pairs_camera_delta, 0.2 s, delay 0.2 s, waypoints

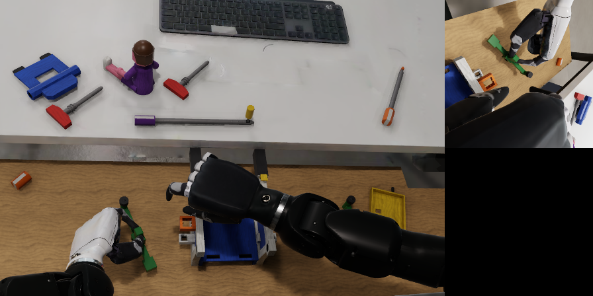R -69 88 765, -70 33 64, -68 -59 -43, 28, tips -22 91 167, -23 139 175, -27 102 120, -46 104 116, -64 103 111. L -140 143 827, 53 18 83, -48 -75 46, 13, tips -5 96 163, -4 133 173, 7 99 121, 26 105 118, 44 109 116. Camera 713, 14 -57 -81

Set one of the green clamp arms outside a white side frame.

R: position x=+47 y=-22 z=+16 rotation rx=-6.6 ry=+0.6 rz=+9.9 grip=+6 thumb thumb_x=+0 thumb_y=+0 thumb_z=+0 index index_x=+0 index_y=+0 index_z=+0 | L: position x=+27 y=-17 z=+24 rotation rx=-1.7 ry=+7.6 rz=+9.0 grip=-13 thumb thumb_x=+0 thumb_y=+0 thumb_z=+0 middle middle_x=+0 middle_y=+0 middle_z=+0 little little_x=+0 little_y=+0 little_z=+0
